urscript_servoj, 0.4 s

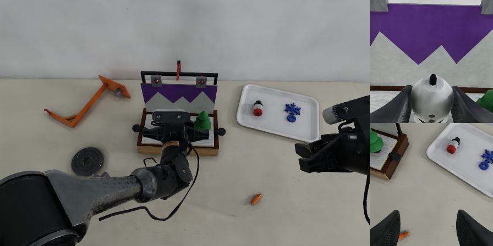R joints -6 70 -50 29 40 -44, 327 -265 236, 61 22 -76, 35 -94 1, 55. L joints -49 128 -75 -71 -48 43, 471 15 116, 94 1 -35, 0 -100 -2, 38. Camera 91 -20 628, 58 2 -81, 4 -100 0
servoj([-0.1057, 1.2224, -0.8691, 0.5148, 0.6925, -0.7616]) # right
rq_move(115) # right
servoj([-0.8476, 2.2394, -1.3109, -1.2422, -0.8440, 0.7515]) # left
rq_move(158) # left

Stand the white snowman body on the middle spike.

rq_move(114) # right
servoj([-0.8466, 2.2796, -1.3064, -1.1974, -0.8633, 0.6790]) # left
rq_move(171) # left
